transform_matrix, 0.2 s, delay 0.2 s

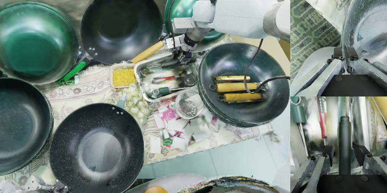R 576 -255 51, 4 24 -97, 98 -18 -1, 39. L 236 265 82, 15 -17 -97, 58 -78 23, 7. Camera 140 34 939, 35 -12 -93, -33 -94 0
right matrix: 0.173 0.984 0.035 0.576 0.956 -0.177 0.235 -0.255 0.238 -0.007 -0.971 0.051; gripper: 0.039
left matrix: 0.799 0.582 0.148 0.236 0.600 -0.781 -0.171 0.265 0.016 0.225 -0.974 0.082; gripper: 0.007

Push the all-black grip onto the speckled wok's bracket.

right matrix: 0.173 0.984 0.037 0.579 0.956 -0.177 0.236 -0.249 0.238 -0.005 -0.971 0.033; gripper: 0.000
left matrix: 0.800 0.582 0.148 0.237 0.600 -0.781 -0.171 0.265 0.016 0.225 -0.974 0.082; gripper: 0.000
